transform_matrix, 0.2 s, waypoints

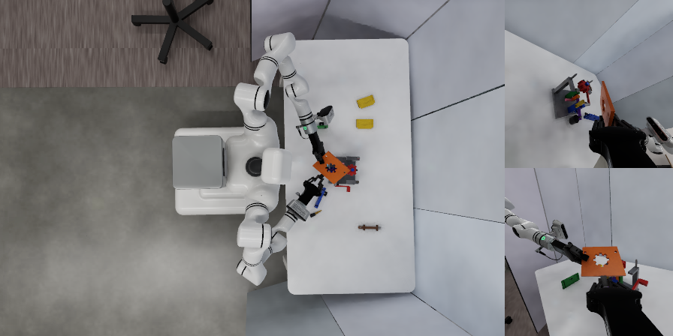R 276 -46 131, 62 76 -21, 76 -65 -8, 16. L 284 36 173, 37 -84 -40, -37 -53 77, 19. Camera -17 -50 2007, 0 3 -100, 100 -2 0
right matrix: 0.199 0.758 0.621 0.276 0.106 -0.646 0.756 -0.046 0.974 -0.084 -0.209 0.131; gripper: 0.016
left matrix: 0.852 -0.367 0.373 0.284 0.139 -0.528 -0.838 0.036 0.505 0.765 -0.399 0.173; gripper: 0.019

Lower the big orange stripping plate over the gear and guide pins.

right matrix: 0.200 0.759 0.620 0.276 0.107 -0.646 0.756 -0.046 0.974 -0.085 -0.210 0.130; gripper: 0.000
left matrix: 0.851 -0.370 0.373 0.288 0.138 -0.527 -0.839 0.030 0.507 0.765 -0.397 0.171
